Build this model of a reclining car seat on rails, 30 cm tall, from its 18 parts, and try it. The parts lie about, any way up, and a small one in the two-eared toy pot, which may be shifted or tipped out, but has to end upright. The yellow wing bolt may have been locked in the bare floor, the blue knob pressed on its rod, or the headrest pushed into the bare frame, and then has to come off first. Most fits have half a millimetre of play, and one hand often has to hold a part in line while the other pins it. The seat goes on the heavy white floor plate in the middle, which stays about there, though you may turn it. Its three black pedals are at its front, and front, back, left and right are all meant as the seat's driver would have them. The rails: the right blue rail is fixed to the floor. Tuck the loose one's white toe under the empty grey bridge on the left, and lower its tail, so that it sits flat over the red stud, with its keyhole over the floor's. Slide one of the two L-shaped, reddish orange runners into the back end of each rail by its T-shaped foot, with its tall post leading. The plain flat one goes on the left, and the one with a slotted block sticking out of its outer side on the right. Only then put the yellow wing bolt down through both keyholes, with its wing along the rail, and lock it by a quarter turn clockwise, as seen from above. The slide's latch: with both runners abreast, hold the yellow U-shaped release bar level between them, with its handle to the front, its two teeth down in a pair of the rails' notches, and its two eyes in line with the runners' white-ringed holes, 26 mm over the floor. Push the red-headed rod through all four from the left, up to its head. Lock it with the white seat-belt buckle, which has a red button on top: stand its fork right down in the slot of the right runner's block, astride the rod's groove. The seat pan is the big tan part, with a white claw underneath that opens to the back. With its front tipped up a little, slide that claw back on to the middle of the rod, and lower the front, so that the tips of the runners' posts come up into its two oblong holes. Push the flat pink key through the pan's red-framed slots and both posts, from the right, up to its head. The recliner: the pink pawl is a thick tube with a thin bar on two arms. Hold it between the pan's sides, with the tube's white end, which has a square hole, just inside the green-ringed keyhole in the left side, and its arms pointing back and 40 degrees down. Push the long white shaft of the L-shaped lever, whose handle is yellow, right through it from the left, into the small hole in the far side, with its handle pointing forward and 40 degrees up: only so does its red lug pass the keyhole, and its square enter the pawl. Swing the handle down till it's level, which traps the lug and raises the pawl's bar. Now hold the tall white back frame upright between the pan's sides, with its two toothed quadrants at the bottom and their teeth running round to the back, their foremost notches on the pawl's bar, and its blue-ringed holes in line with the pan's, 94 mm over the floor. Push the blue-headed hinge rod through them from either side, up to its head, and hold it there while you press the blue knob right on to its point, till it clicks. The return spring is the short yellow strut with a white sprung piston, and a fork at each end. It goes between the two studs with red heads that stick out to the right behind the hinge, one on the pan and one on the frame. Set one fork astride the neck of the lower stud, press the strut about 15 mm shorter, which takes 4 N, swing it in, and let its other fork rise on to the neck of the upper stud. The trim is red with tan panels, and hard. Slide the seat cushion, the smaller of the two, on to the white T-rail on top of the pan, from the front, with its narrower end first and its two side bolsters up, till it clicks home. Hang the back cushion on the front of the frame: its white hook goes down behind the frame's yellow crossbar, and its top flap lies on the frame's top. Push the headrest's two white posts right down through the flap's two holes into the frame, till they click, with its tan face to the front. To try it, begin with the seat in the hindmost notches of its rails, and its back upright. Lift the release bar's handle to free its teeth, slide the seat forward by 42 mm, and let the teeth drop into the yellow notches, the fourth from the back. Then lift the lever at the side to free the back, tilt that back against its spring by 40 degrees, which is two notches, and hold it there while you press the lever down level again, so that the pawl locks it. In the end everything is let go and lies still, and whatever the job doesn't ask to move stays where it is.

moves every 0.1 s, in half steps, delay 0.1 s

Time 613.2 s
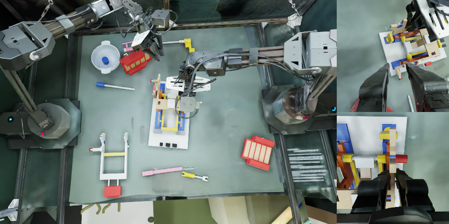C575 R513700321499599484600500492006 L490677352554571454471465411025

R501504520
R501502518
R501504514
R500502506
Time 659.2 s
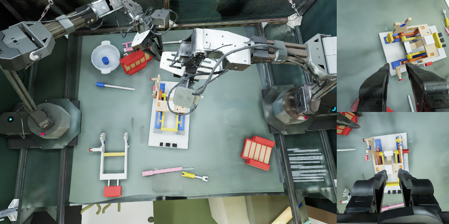C575 R510653324493599511596510473016 L490677352554571454471465411025

R521506551496544506500
R521508551496546506500
R521506549496544506500
R521506547496544508500
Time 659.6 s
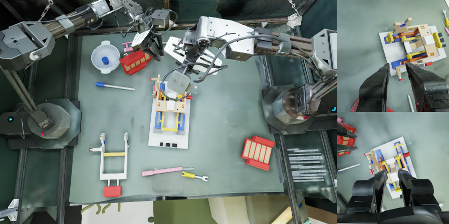C575 R512654331492599510585512449016 L490677352554571454471465411025

R521506547496544508500
R523504548496544508500
R523506546496544506500
R525506546496544506500
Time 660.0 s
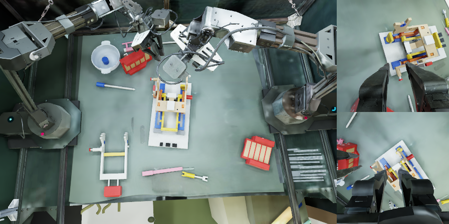C575 R514655337491599510568514428016 L490677352554571454471465411025

R525506546496544506500
R527506544496544508500
R525506544496544508500
R527508542494544508500
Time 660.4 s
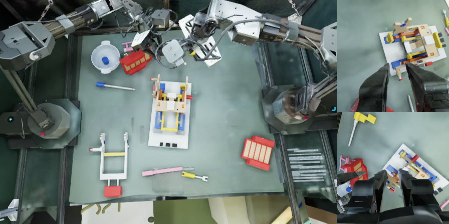C575 R518657343489599509547513413016 L490677352554571454471465411025

R527508542494544508500
R527508542494546506500
R528508540496546506500
R530510540496544506500
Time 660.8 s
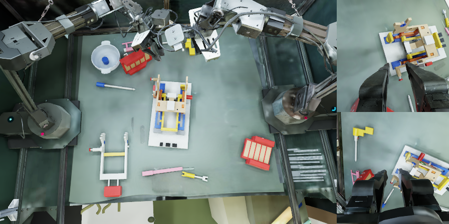C575 R521659348488599509521511403016 L490677352554571454471465411025

R530508540496544508500
R530510540496544508500
R532518538494544508500
R534524534496544508500
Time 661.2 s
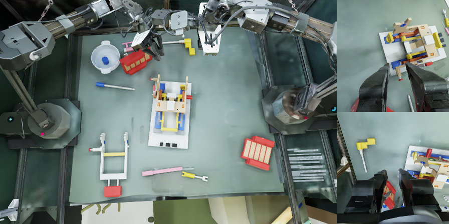C575 R524661353486599509495508400016 L490677352554571454471465411025

R538534532496544508500
R540540531495544510500
R544544527495544510500
R546546527495544510500
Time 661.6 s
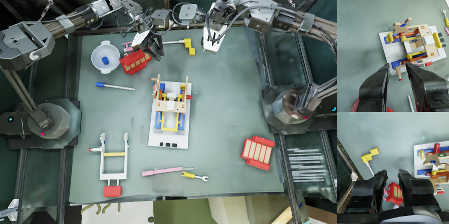C575 R530667357483598510468504405016 L490677352554571454471465411025

R545546523495542510500 L503492484500500506514
R545544521495542510500 L506480470499502512514
R537534518498532506500 L507462448501502520508
R529524514498520504500 L510446435503502522500
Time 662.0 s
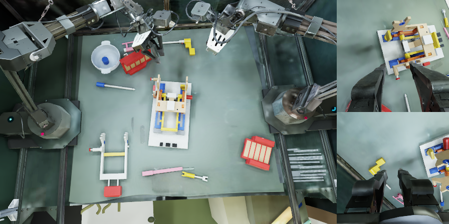C575 R536674359480597511447499415016 L490676348548574454475461411039

R521518509500514504500 L510444433505502522500
R517512509500510502500 L506442434507500522500
R513506509500506500500 L500440438508496525500
R511504509 L498440438511496523500
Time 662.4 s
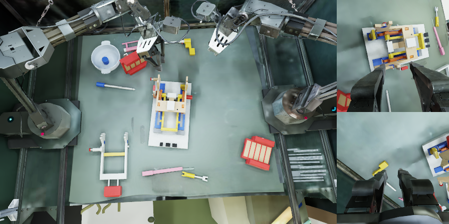C575 R537676359479597512444498417016 L491668337536582455484458411039

R509504509 L500460432512490525500
R509504509 L501476424516484527500
R509504509 L503486448515488519500
R509502509 L505508452515492513500
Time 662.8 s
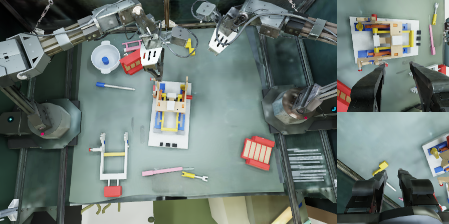C575 R537676359479597512444498417016 L490663324525590463498462407039

R509504509 L503532454515488513500
R509504509 L501544448517484515500
R511504509 L500552436517486515500
R511504509 L498554436519488513500
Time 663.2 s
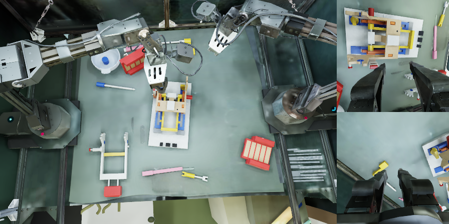C575 R537676359479597512444498417016 L491670316520594473510471405039

R511504509 L496556438521488513500
R509504509 L492554437523488509500
R509504509 L490552437524490505500
R509504509 L490552435524492503500
